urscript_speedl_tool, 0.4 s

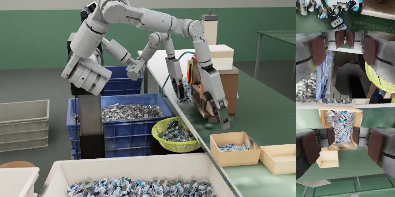R 329 595 1311, 32 94 12, -14 -8 99, 53. L 215 741 2037, 23 97 7, 27 0 -96, 18. Camera 769, 0 34 94, 100 0 0

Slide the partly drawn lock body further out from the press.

speedl(in_tool([0.000, 0.000, 0.000, 0.00, 0.00, 0.00]), a=5) # right
rq_move(122) # right
speedl(in_tool([-0.003, 0.001, 0.014, 0.00, 0.00, 0.00]), a=5) # left
rq_move(212) # left
